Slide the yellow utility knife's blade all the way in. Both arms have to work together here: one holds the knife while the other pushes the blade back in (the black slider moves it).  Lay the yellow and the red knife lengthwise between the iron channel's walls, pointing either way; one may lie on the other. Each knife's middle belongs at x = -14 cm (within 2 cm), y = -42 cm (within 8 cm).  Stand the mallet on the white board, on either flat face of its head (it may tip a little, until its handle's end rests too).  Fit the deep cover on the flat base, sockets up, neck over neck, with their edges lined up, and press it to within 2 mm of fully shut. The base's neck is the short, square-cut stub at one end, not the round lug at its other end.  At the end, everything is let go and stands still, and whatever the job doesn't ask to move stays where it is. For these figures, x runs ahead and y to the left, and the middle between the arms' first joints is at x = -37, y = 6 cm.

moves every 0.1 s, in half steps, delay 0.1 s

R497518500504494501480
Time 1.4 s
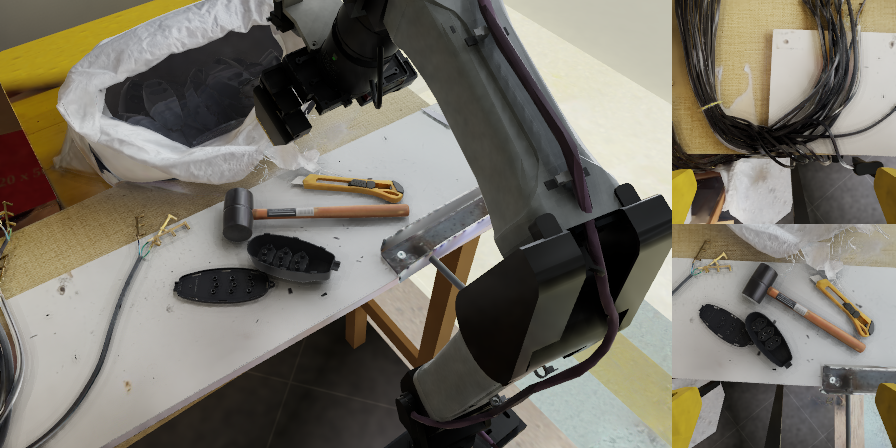C551 R495606374471588537580501560095 L384607296473589537581500559094

R493536502506488503480
R489562500512478505489
R482566502516470509500
R480546506517472511500
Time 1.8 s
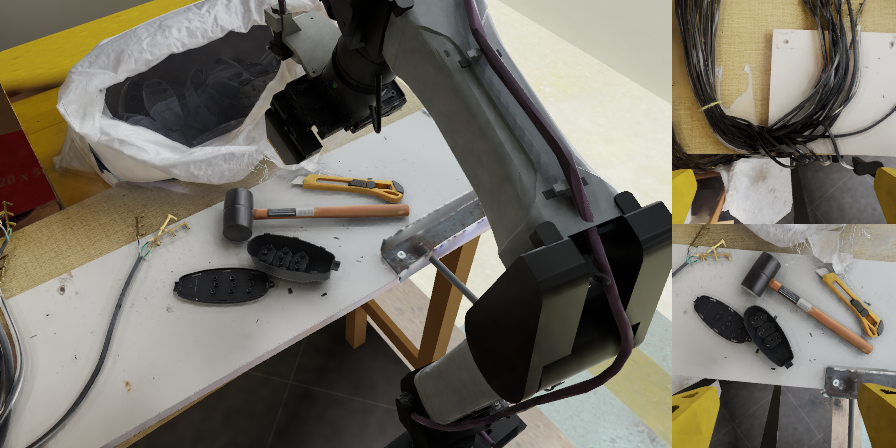C551 R495615373470589535577501564075 L384607296473589537581500559094

R478542512523472513500
R474546516525468515500
R478546509522470512500
R475548512522468512500
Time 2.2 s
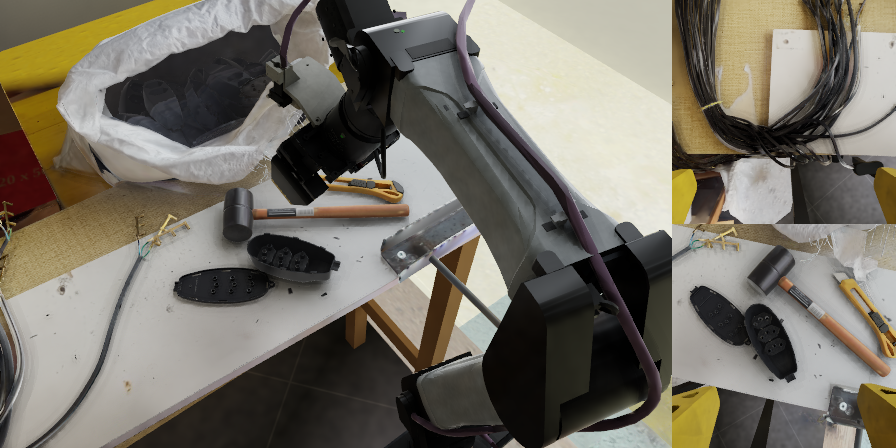C551 R494627373462586535568500573075 L384607296473589537581500559094

R472550515525466515500
R476546511523470513500
R476548511523468513500
R471548514526466516500
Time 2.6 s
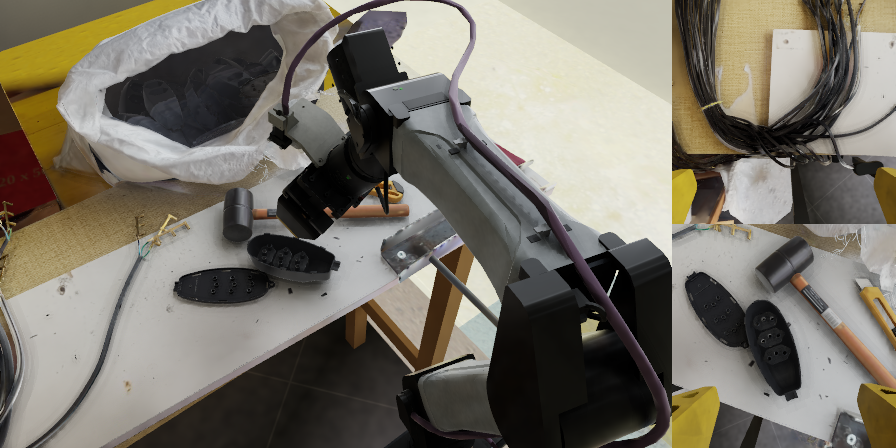C551 R492639373455582535558497581075 L384607296473589537581500559094

R475542512523470513500
R475544509522468515500
R474536514523470513500
R476542511520472513500
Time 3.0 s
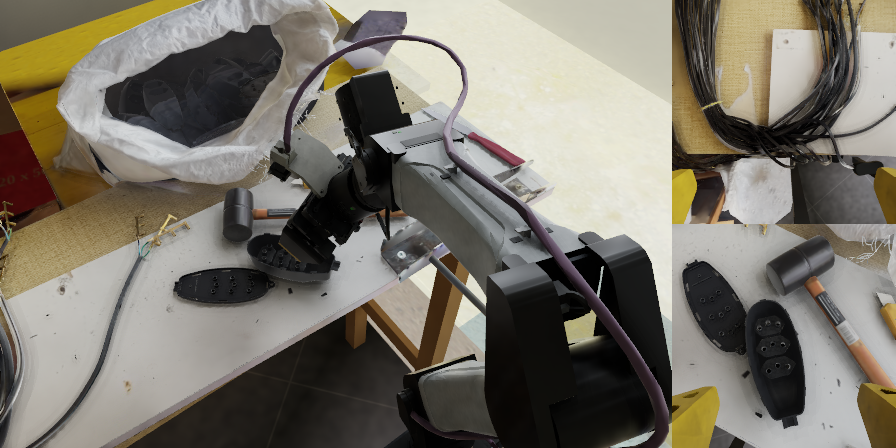C551 R490649373447578534547493588075 L384607296473589537581500559094

R479528508515478511500
R482518508515480511500
R483512509513482509500
R486518503510484510500
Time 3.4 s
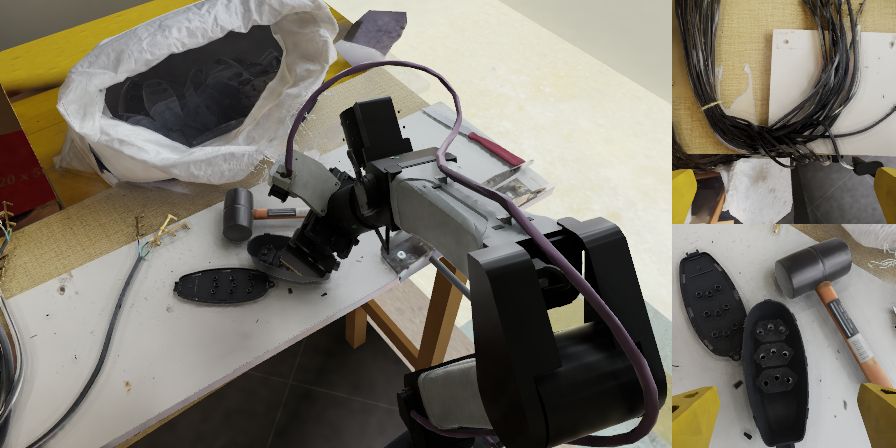C551 R488655374442574534539489591075 L384607296473589537581500559094

R489520500506486508500
R490516499506486508500
R490514499504488507500
R490514499504488507500
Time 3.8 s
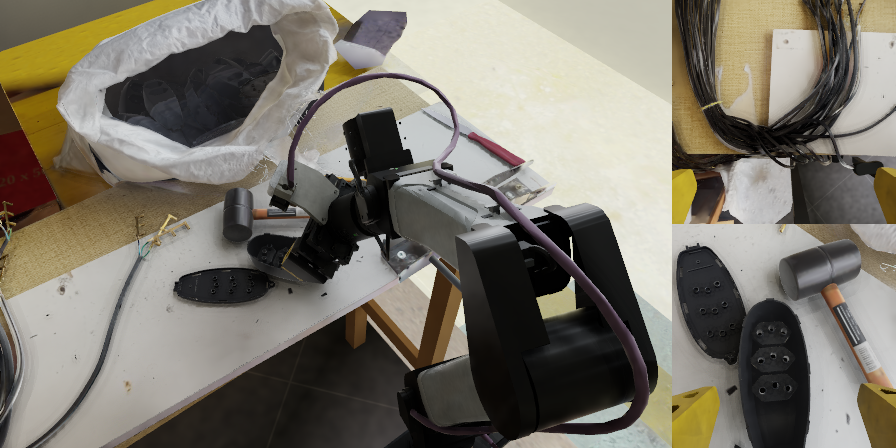C551 R487659375439572533535487593075 L384607296473589537581500559094

R490516496503488506500
R493512496503490506500
R493506496503492506500
R494502495500494506500
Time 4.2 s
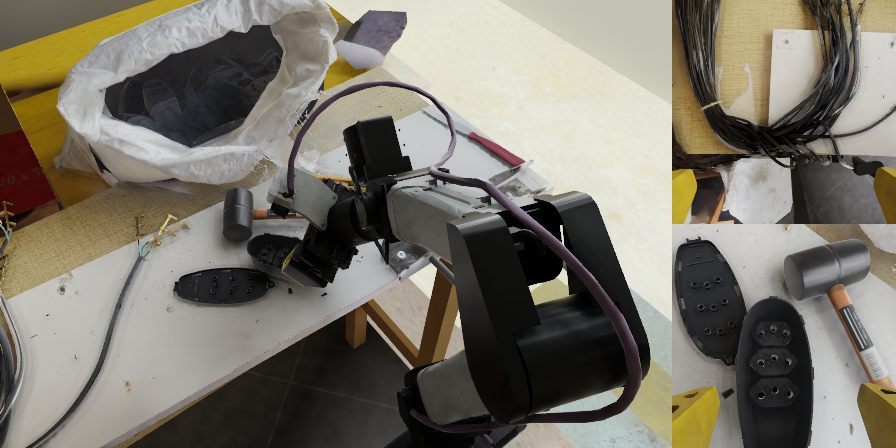C551 R487661375438571532531485594075 L384607296473589537581500559094

R494500495500496506500
R496500493497496506500
R496502493497496506500
R497502494
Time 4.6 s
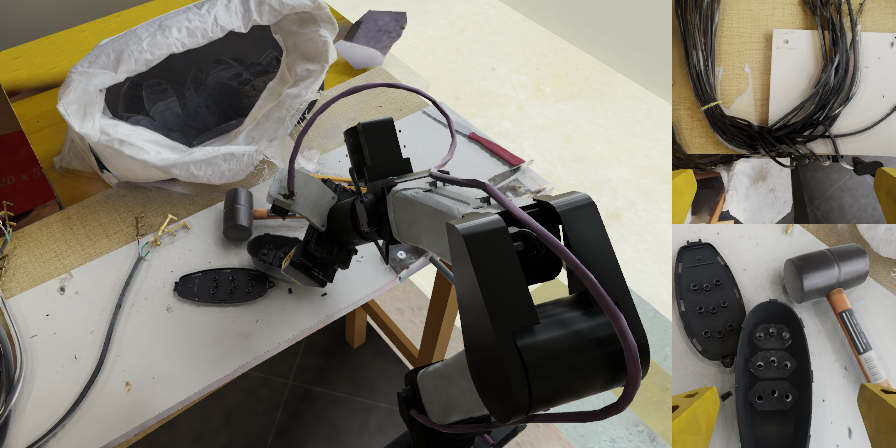C551 R486661375436570533531484594075 L384607296473589537581500559094

R497502494
R498502496
hold
hold
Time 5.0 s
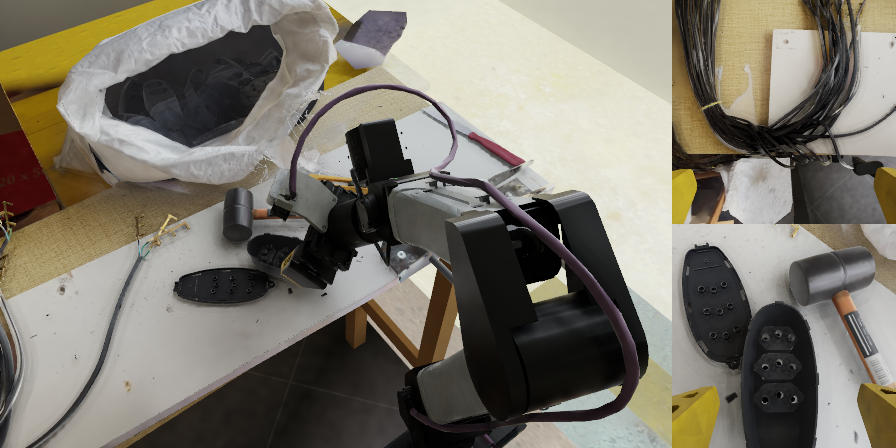C551 R486662375435569531530486594075 L384607296473589537581500559094

hold
hold
R506518500494500497500
R508532500488500495500
R508532500488500495500
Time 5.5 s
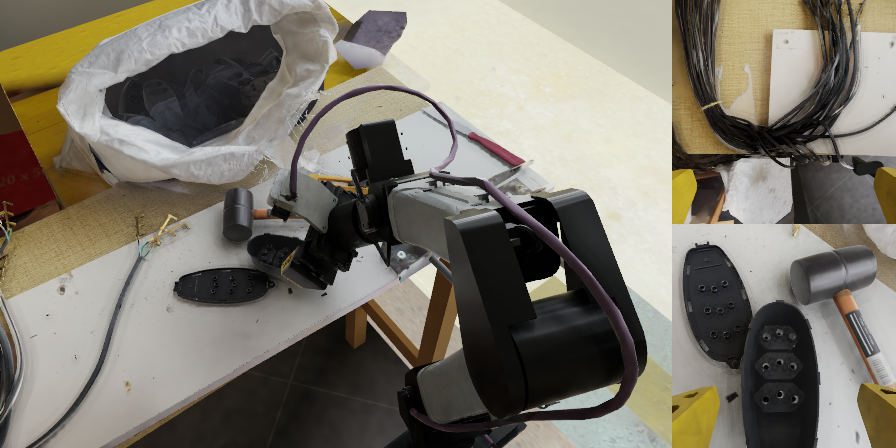C551 R486663375435570530530487595075 L384607296473589537581500559094

R504530498487500496500
R501524499490500496500
R500524500489500498500
R500514503493500499500
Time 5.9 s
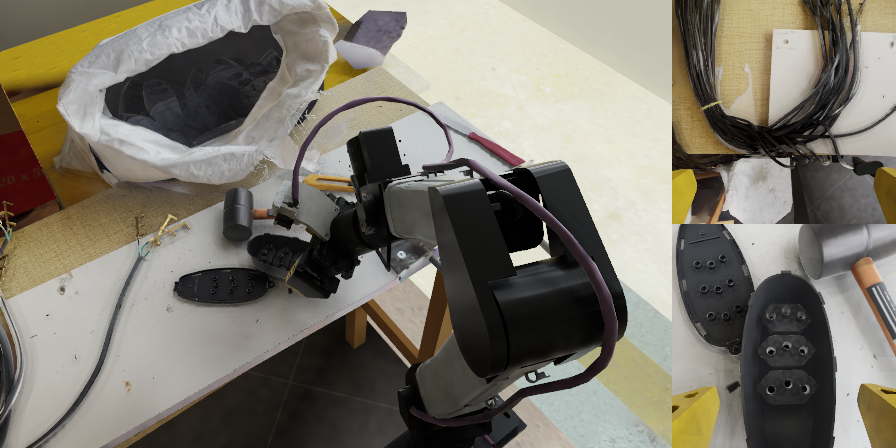C551 R487669374437574524529494595075 L384607296473589537581500559094

R499508504496500499500
R499506507496500499500
R496508507496498499500
R497510509494498497500
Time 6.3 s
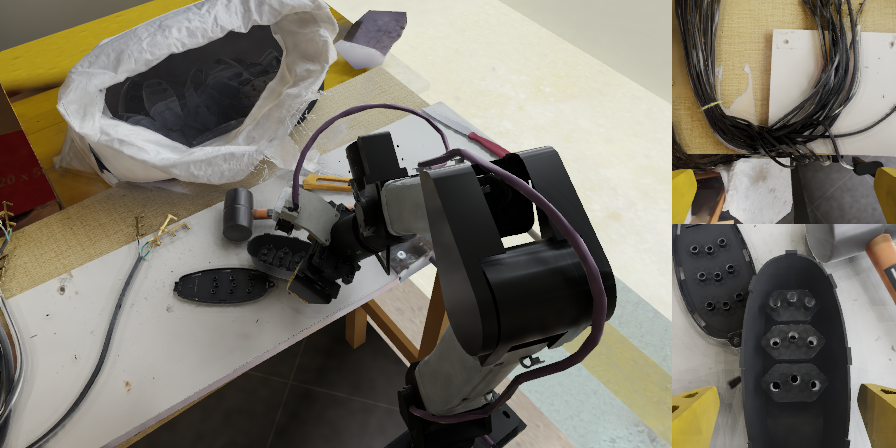C551 R487672373438575521530498595075 L384607296473589537581500559094

R496508510496500499500
R496498513
R496492513
R496488513
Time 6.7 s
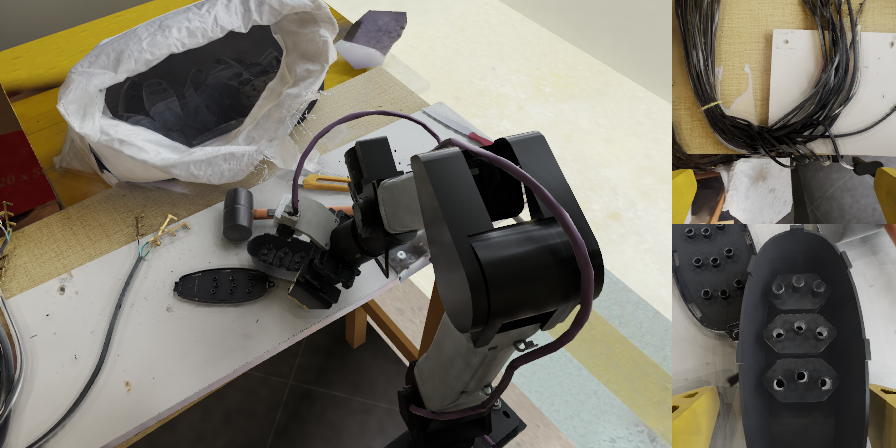C551 R488675372439577518529501596075 L384607296473589537581500559094

R496488513
R496488513
R496490510
R499496504
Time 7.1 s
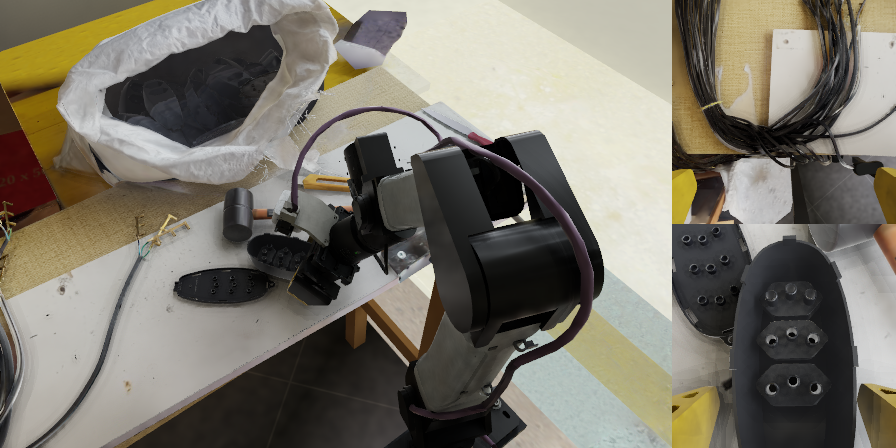C551 R487674374438576519529500596075 L384607296473589537581500559094

hold
hold
hold
hold
R500502497497500500460
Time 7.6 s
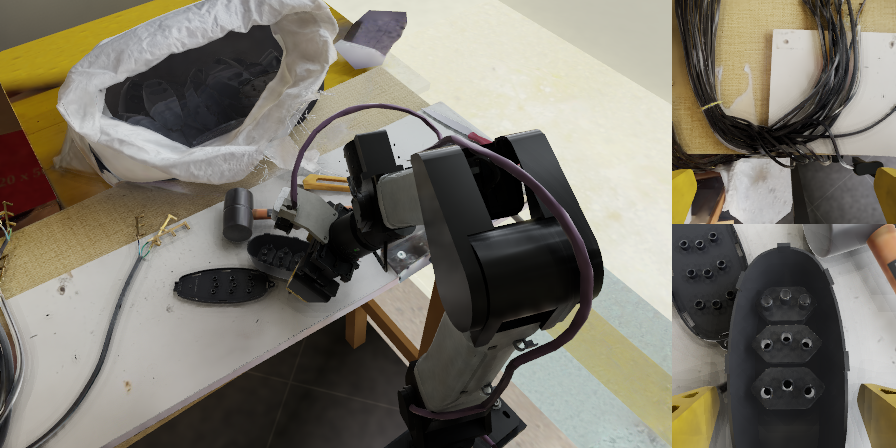C551 R487673374438576519529499596075 L384607296473589537581500559094

R499502499499500499460
R499500499499500499460
R501500499500500500460
R503500500500500500460
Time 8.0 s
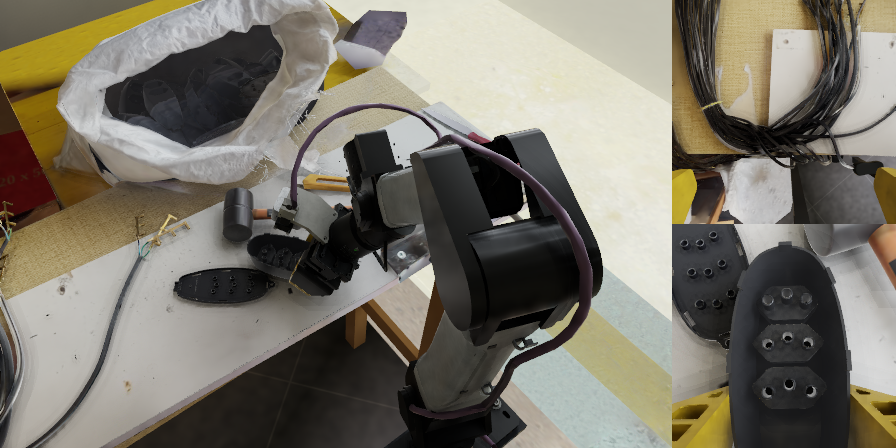C551 R487673374438576519529500596053 L384607296473589537581500559094

R500500500500500500460
R500478500509500503490 L513504515504504493477
R499456501520500505490 L525506532509506484477
R497428503529500510490 L538510547515510475488
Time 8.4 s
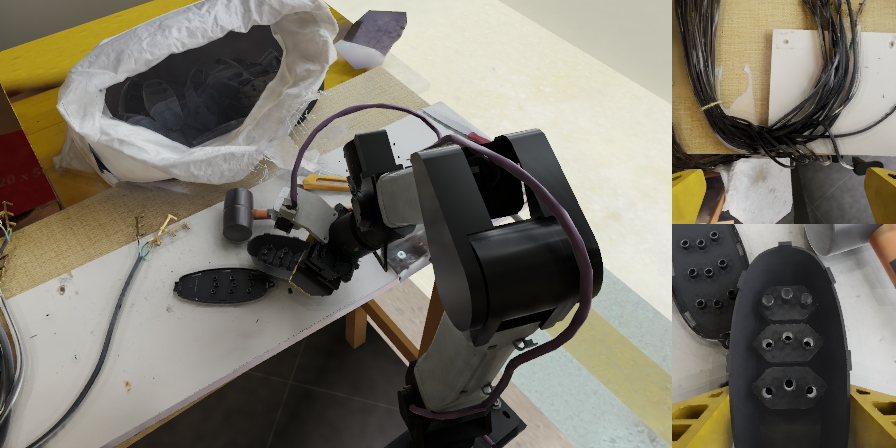C551 R487672374438576520529499596053 L385607296474589537581499558078

R496412502532502516490 L547512558519512468500
R496420496526502516490 L547510558520512470500
R488430492507506525490 L555512567521514465500
R483436492488508533490 L562512574526514461500
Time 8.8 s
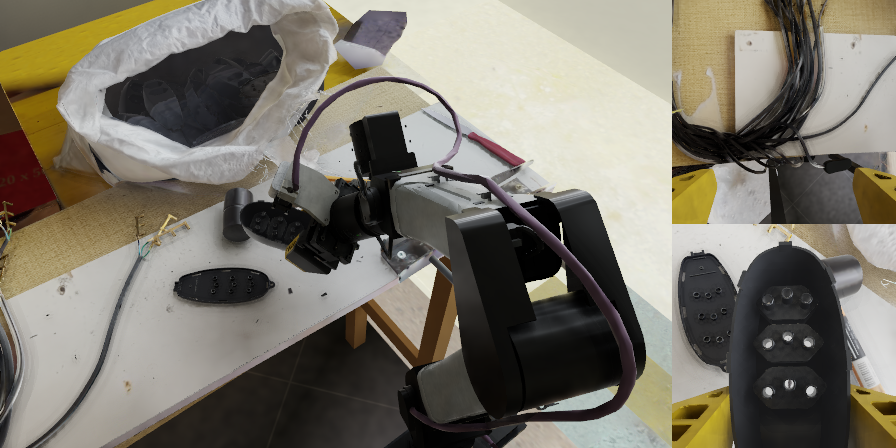C551 R486658376433567533530484594053 L390609303487589545584486553072

R486456495484508529490 L550508561520512467500
R480452501478508532490 L552508562523512464500
R477446504476508535490 L555506567524512462500
R480454504480506530490 L550504558522510468500
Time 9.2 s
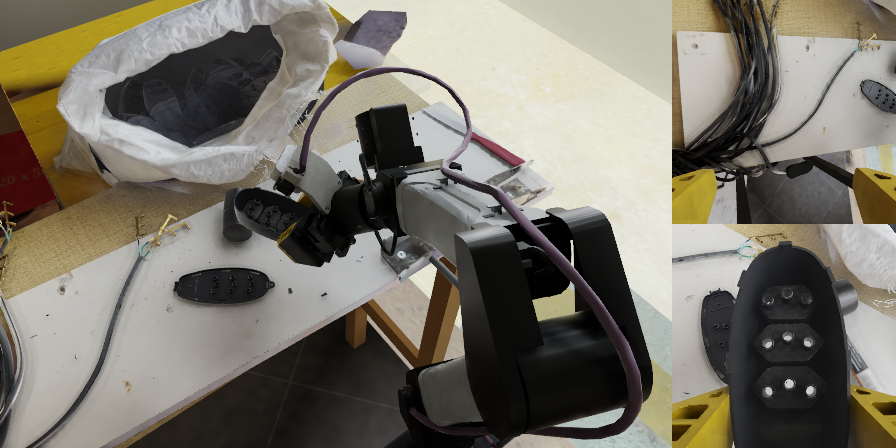C551 R484653375426561530535497593053 L398611312504585553583468545072

R479458505476506532490 L553504563521512465500
R476460502471506534490 L555502570526514464500
R480464504476506529490 L546500559522512468500
R479458508476506532490 L550502563523514464500
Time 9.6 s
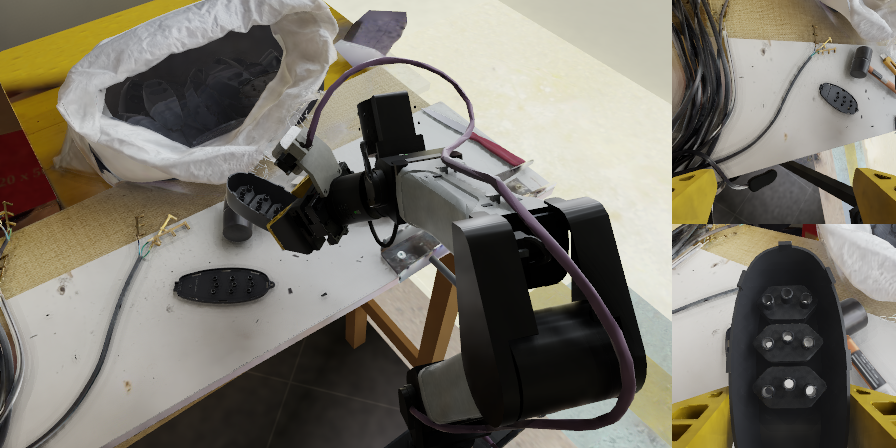C551 R481648375420554525538515591053 L405613321519578559580453537072

R478452509476506535490 L553498569524514462500
R481458512481504529490 L550498558522512468500
R479452511481506532490 L553498563523514464500
R478448512477506536490 L555496567526514461500
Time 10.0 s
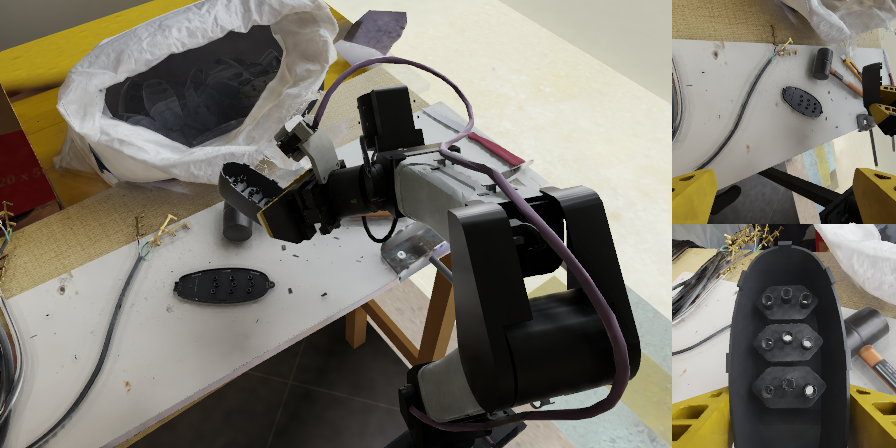C551 R478645375414547520538533586053 L412616330533569564574439528072

R481454512483506530490 L544494555522512468500
R479454511480506533490 L547494558523514467500
R478452509476506535490 L549490562524514465500
R473450508472506539490 L555492567527516462500
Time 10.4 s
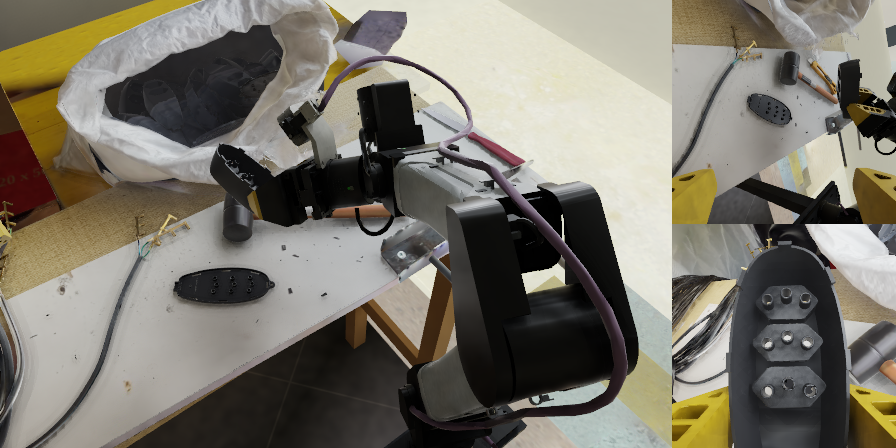C551 R476639376409537519536549579053 L418617338546558567566427518072

R473454505467506541490 L558494567526518461500
R475458504467506538490 L550490563526516464500
R473454502470504538490 L547482561527516465500
R473452502474504536490 L546480559527516468500
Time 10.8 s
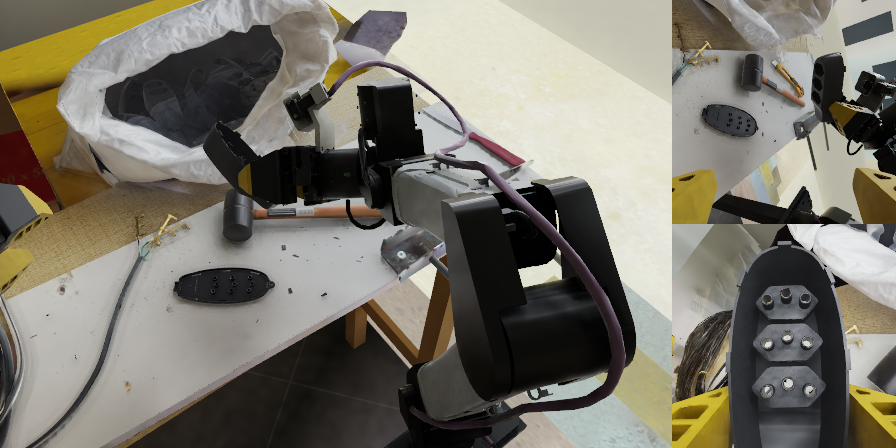C551 R473634378405524519530568566053 L426620347558543569553416508072

R475452501476504535490 L547482558527518468500
R476454502476506535490 L546484556527518468500
R476452502479506535490 L546484554526518467500
R477450504477508536490 L546482554527518468500
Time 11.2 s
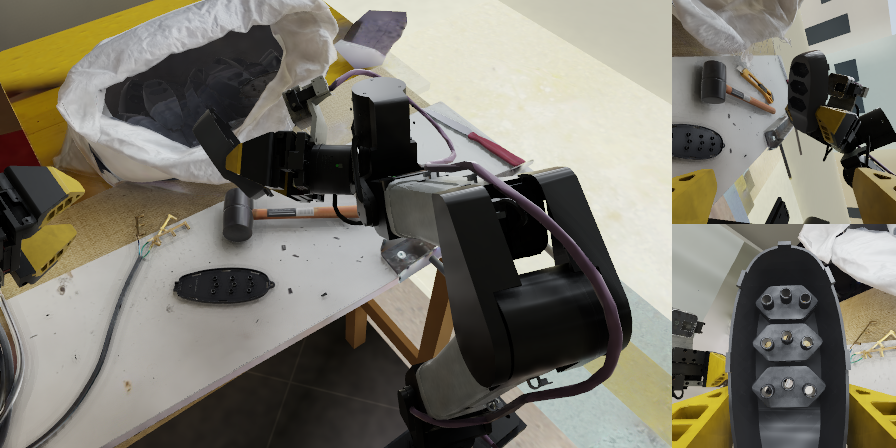C551 R469630378402512518520583552053 L433621356568527568540408497072

R479446505476510538490 L544478552527516471500
R479442508474512539490 L546476551527516471500
R479438511475514542490 L546476548527516471500
R486448509483514533490 L532474530525514479500
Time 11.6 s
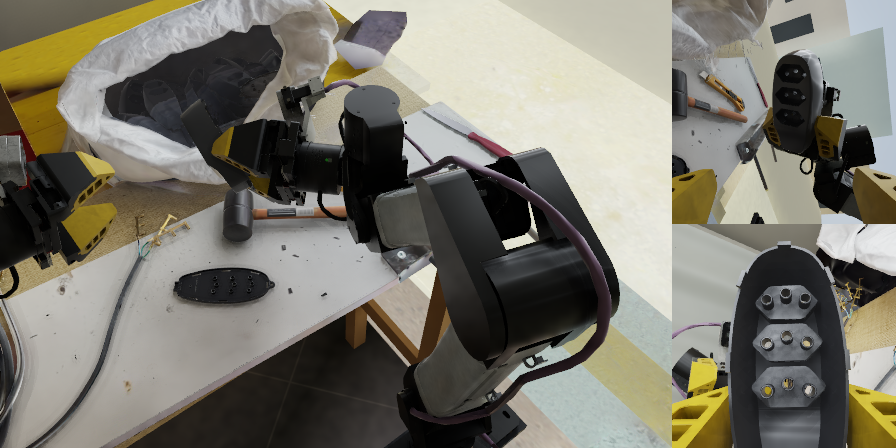C551 R465625378402501518508593536053 L439623365575511566525404488072

R497460506494512524490 L529474522523512481500
R504468504502512515490 L526472519522512482500
R504478504506510511490 L528478520521512484500
R504486504507508507490 L522484515515510490500
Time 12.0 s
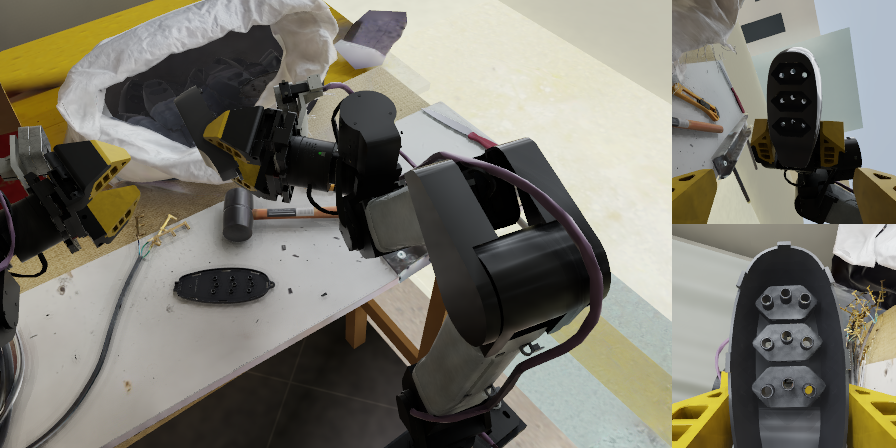C551 R463621379402494521500596528053 L443623370578498563514403480072

R504488501509508505490 L519474512517508491500
R503490500507506504490 L516466512518506492500
R501492501506504503490 L516472515518506492500
R500492500506502503490 L516484515512506492500
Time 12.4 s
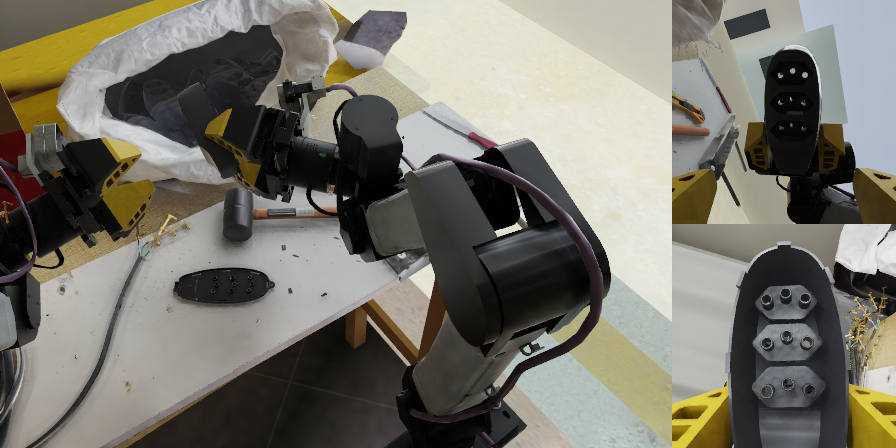C551 R464620379403492524499596529053 L446623372580491560508403475072

R501494499 L513488515511506491500
L512486517511504491500
L512484514512502492500
L507484510510502495500
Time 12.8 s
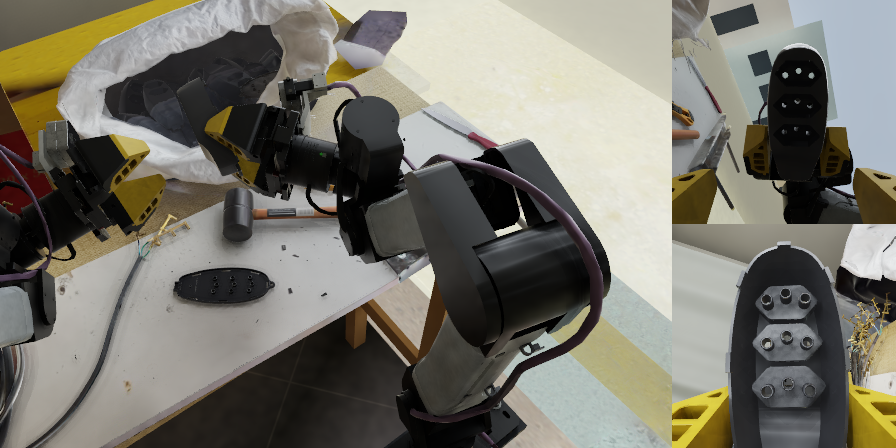C551 R464619379404490524498595532053 L448623374581486557503404472072

L503484506508500497500
L499484507507498498500
L499490507506498500500
L499492507
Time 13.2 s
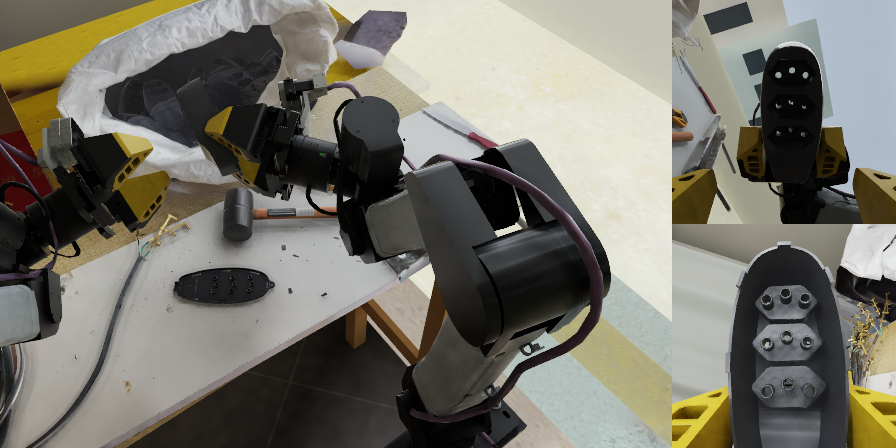C551 R464619379404490524498595532053 L449622375582484556502405470072

L499494507
L499498504
hold
hold
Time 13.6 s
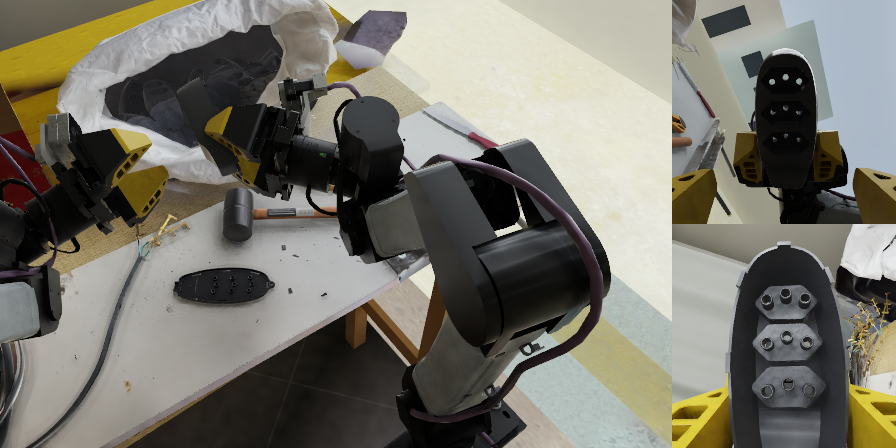C551 R464619379404490524498595532053 L449621375581483556502405468072

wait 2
L520492516
L536488528500500503500
L541486533
L538494530
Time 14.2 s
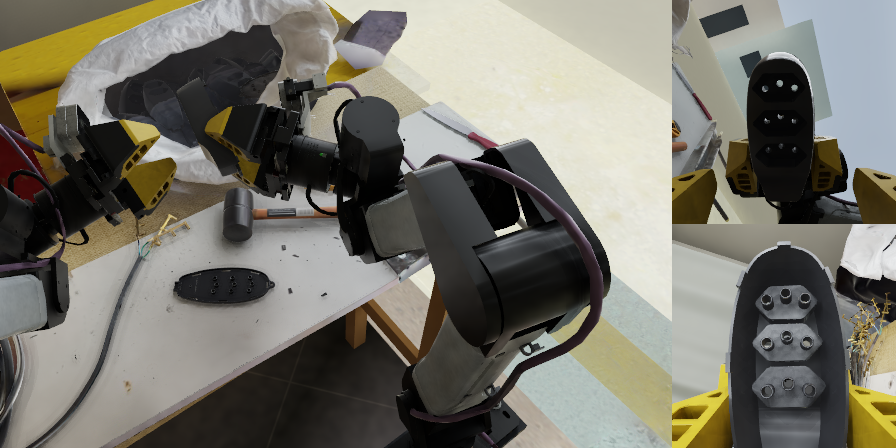C551 R464619379404490524498595532052 L453619378582482555502406467072

L525504529494496503500
L519508526494494503500
L512510522494494503500
L511508518
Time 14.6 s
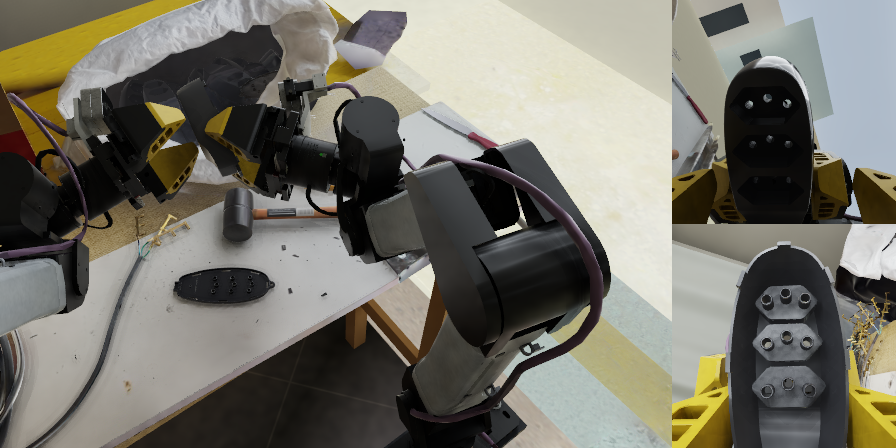C551 R464620379404490524498595531052 L458618381582483555503406467072

L510506515
L509506514
L510506512
L510506512
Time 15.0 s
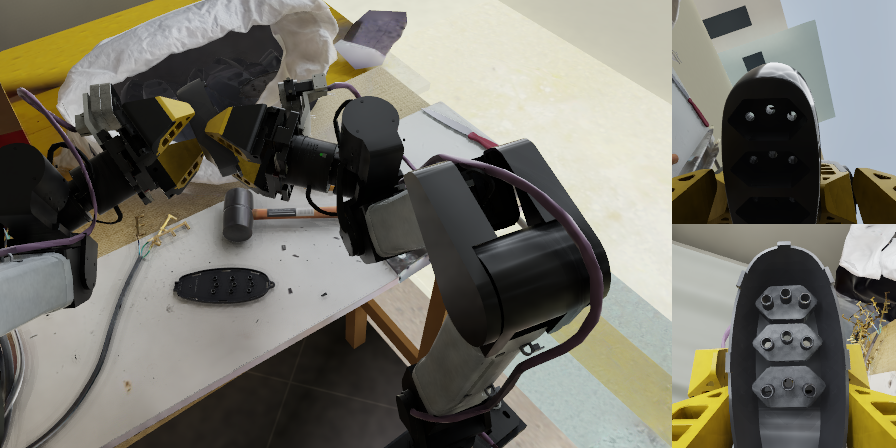C551 R464620379404490524498595531052 L460617383581484556503405468072

L510504512
L506504508
L503504506
L499506504499500501460
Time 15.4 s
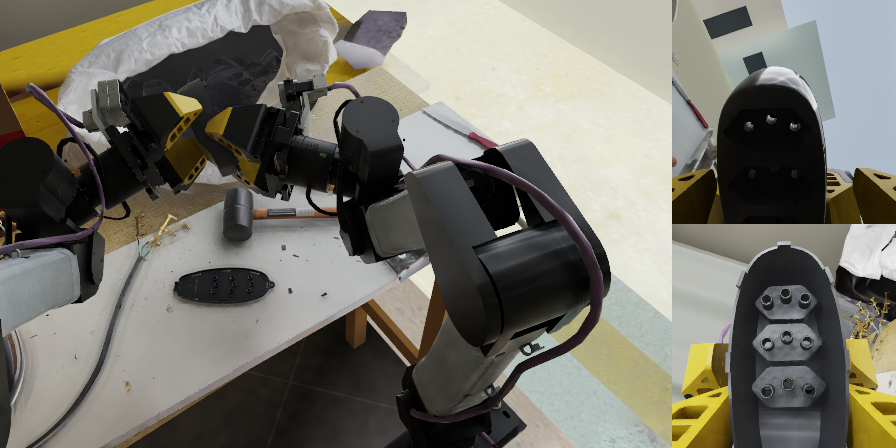C551 R464620379404490524498595531052 L462617385581484557503405469072

L499506501500500503460
L499504501501500501460
L500500500503500503460
L500500500503500503460
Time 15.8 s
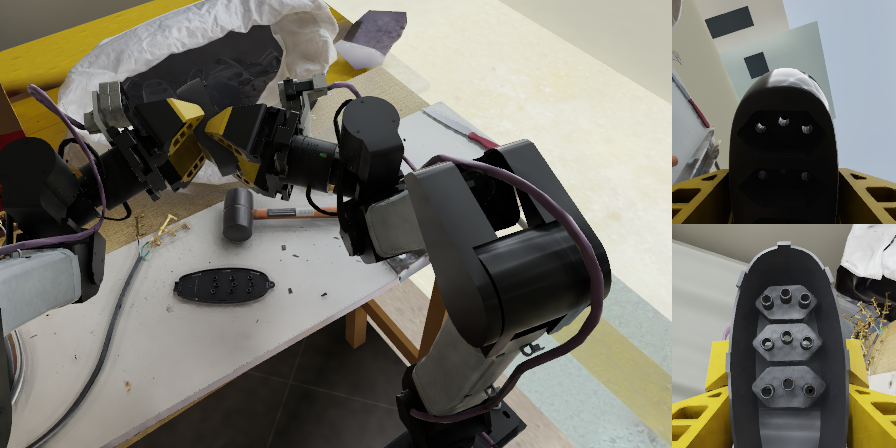C551 R464619379403490524498595532052 L462618385581484557503405470052

L500500500503500503460
hold
hold
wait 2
R499502501499500499524
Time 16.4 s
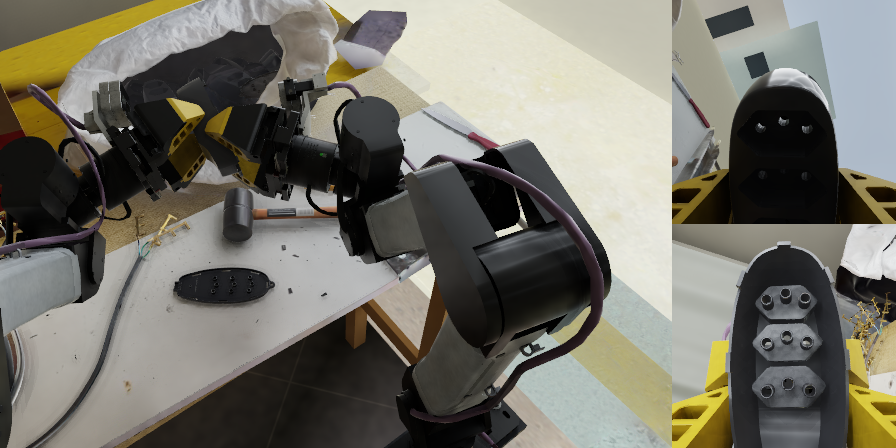C551 R464619379404490524498595532052 L462618385581485557503405470052

R499500501500500500524
R499500501500500500522
hold
L499500499494502495490
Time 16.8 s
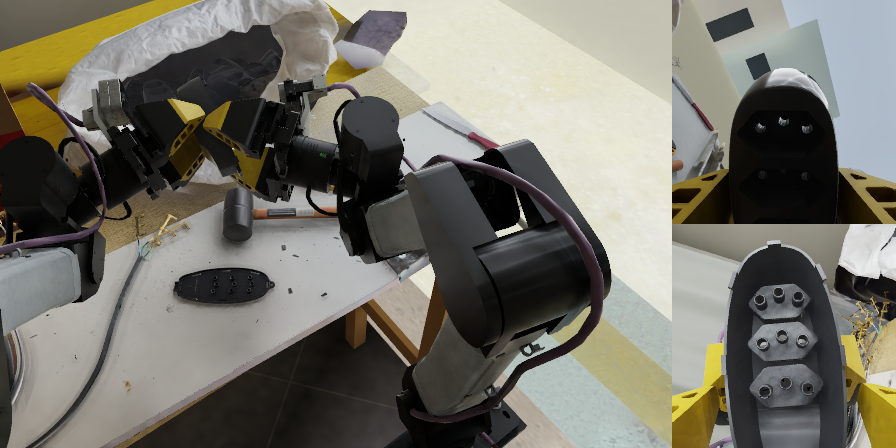C551 R464620379403490524498595531075 L462618385581485557506406466052

L499502499494502495490
R518500495 L501500499494502495490
R536502490 L501498499
R563508482503500497500 L500496497
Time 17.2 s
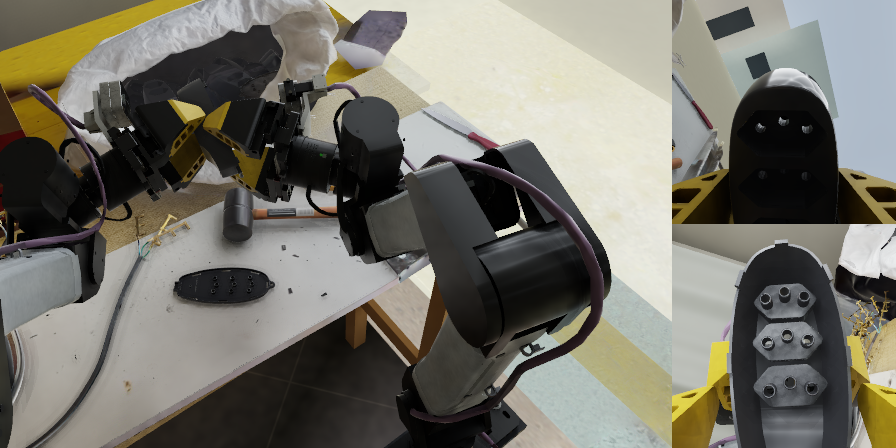C551 R464620379403491524498595531075 L462619385581485557504405468052

R580508479504498496500 L500496497
R562500478504496498500
R541508486508488491500
R528518493511482483500
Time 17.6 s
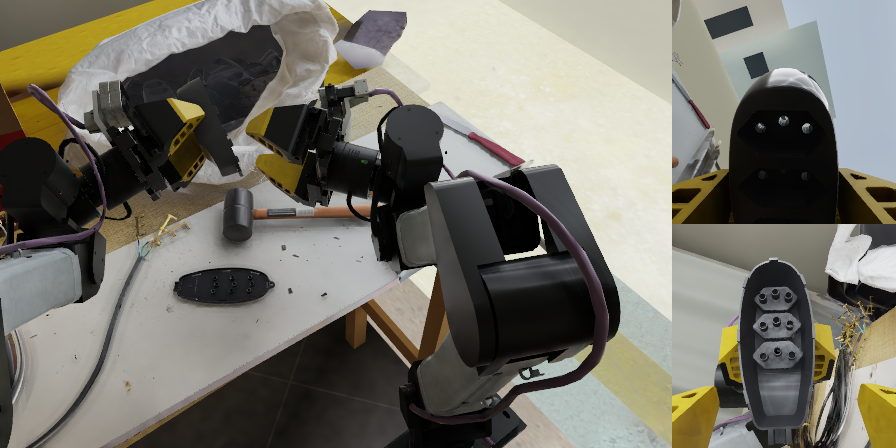C551 R476621379404492527501595532075 L462618385581484557503405469052

R524524503515480475460 L502504510503496508490
R523524516517482473460 L504508523505490515490
R519526515517480473478 L504516525507490525490
R517534511516480471500 L507522525508492535490
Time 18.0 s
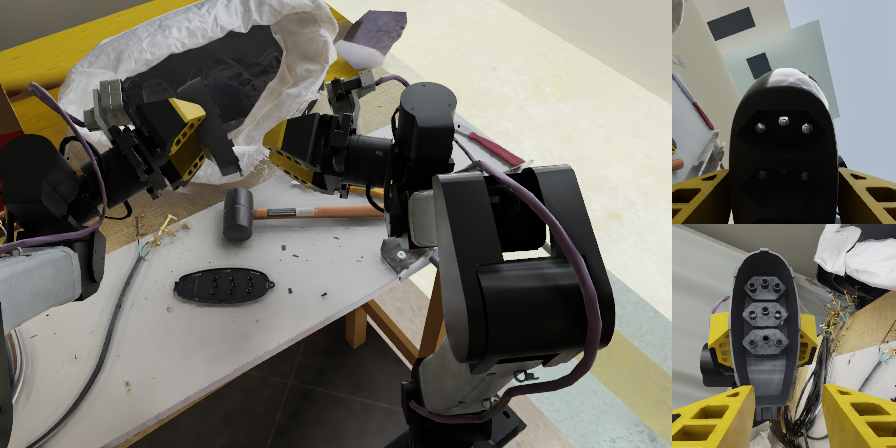C551 R479624381402501519508592539036 L462619386581486557507406467052

R520542508513480471500 L508528518508494541490
R521550506510482471500 L508530512509496544490
R523562502506482470500 L509526503510500545490
R525562499506480470500 L508518497512504546490
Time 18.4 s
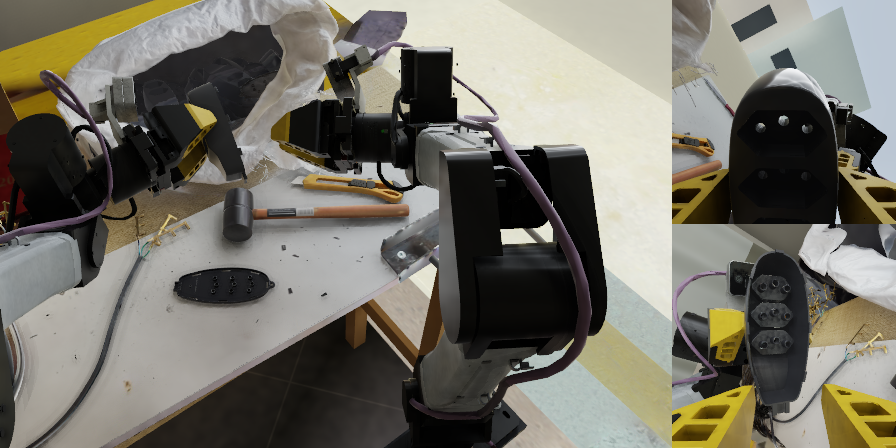C551 R482626386402513513518584551036 L463625390581499559524409465052

R527556495509480467500 L510508493514506546490
R527552492510480466500 L510502490517508546490
R527550489510480466500 L509502484517510546490
R527546492510480466500 L509500481517512546490
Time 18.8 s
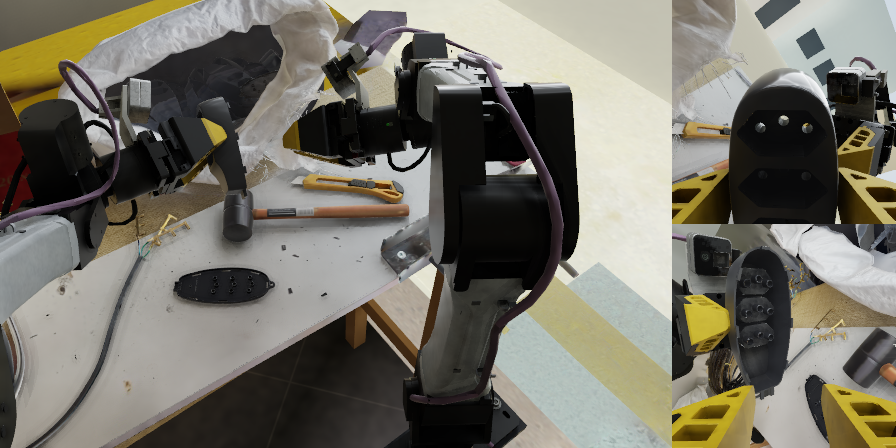C551 R485632390404527506526576559036 L463631391581513557541417462052

R531548502513478463500 L508502477516512548490
R534548507514478458500 L508502474516514548490
R537550513515478457500 L508508471514516549490
R539550511515478457500 L506510470514518549490
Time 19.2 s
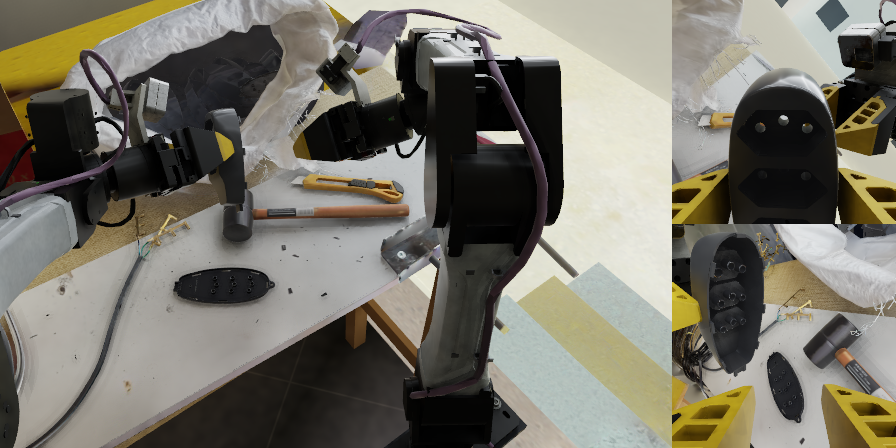C551 R488638393410544501532562571036 L464635390580527553554430454052

R540552513514478456500 L506516467513522550490
R540552516514478456500 L504524463510524551490
R539552517513478454500 L503536459509528552490
R537552516513478454500 L503550456503530552490
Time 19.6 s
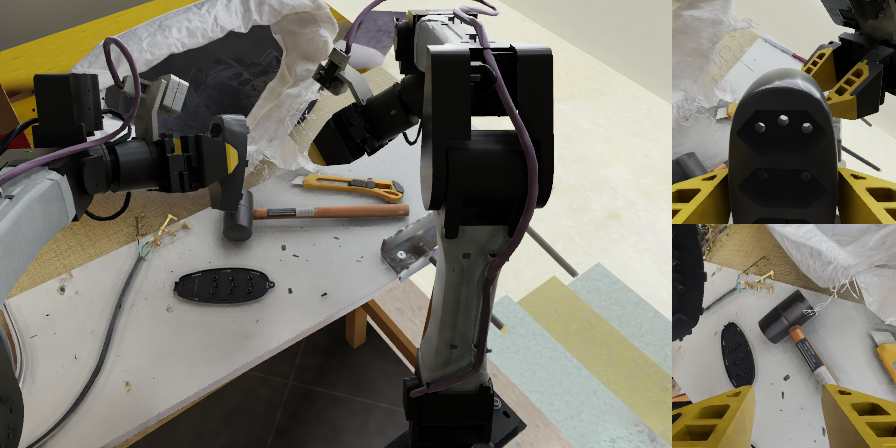C551 R494645398422563500536544582036 L465635387577541549564448443052

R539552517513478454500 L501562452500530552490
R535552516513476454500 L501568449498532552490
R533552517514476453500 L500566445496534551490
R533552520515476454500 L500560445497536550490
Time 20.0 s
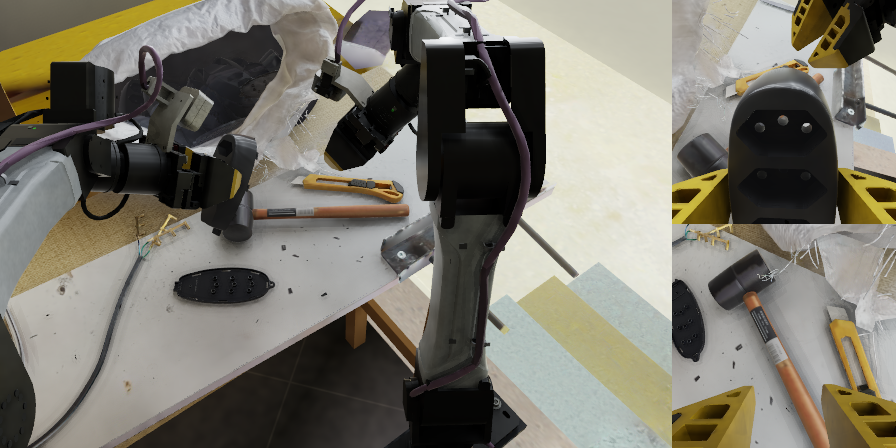C551 R499651403438578502536527590036 L465640383571557542566467433052

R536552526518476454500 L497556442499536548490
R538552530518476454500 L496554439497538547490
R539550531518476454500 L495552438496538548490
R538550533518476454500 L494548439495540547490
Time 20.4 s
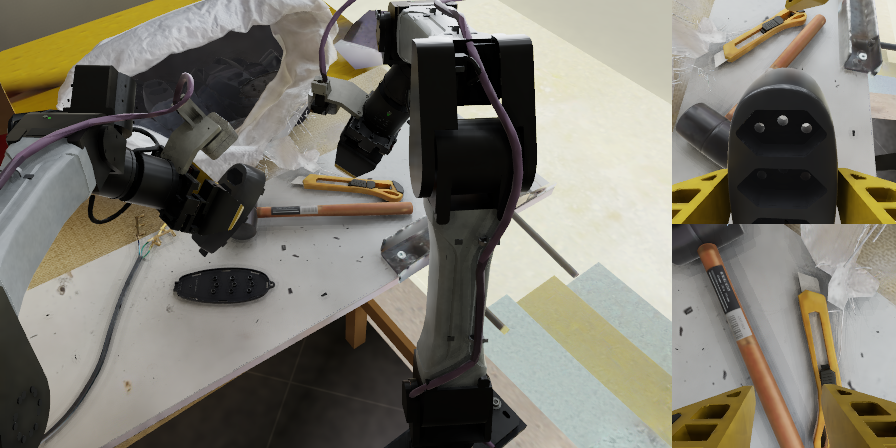C551 R504658407456590505529509595036 L465646378562571533560484422052

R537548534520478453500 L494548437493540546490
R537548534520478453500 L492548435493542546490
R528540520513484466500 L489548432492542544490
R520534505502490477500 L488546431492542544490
